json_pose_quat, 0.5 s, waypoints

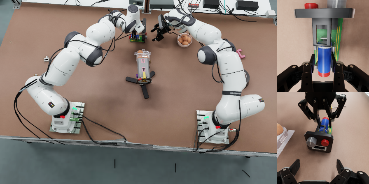R 680 -55 40, -12 74 -66, 99 15 0, 88. L 675 90 42, 17 0 -99, -99 0 -17, 38. Camera -302 10 1276, 36 1 -93, 6 -100 1
{"right": {"position": [0.680, -0.055, 0.040], "rotation": [0.311, -0.593, -0.693, -0.266], "gripper": 0.088}, "left": {"position": [0.675, 0.090, 0.042], "rotation": [0.060, -0.703, 0.706, -0.062], "gripper": 0.038}}

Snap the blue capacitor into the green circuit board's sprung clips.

{"right": {"position": [0.673, -0.057, 0.067], "rotation": [0.280, -0.637, -0.667, -0.267]}, "left": {"position": [0.670, 0.092, 0.043], "rotation": [-0.089, -0.694, 0.706, -0.105]}}
